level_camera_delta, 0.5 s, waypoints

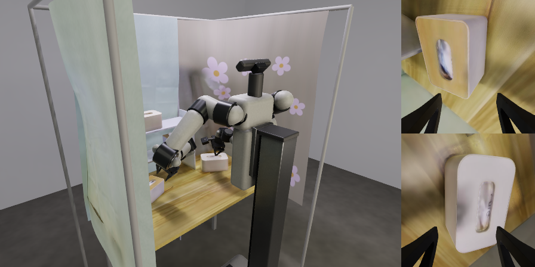R 93 635 1417, -19 91 37, -19 -40 90, 61. L -201 648 1121, -46 87 15, 78 48 -40, 58. Camera 795, 0 34 94, 100 0 0

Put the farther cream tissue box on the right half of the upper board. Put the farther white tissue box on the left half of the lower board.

R511501494504508498502 L498499500500500500501
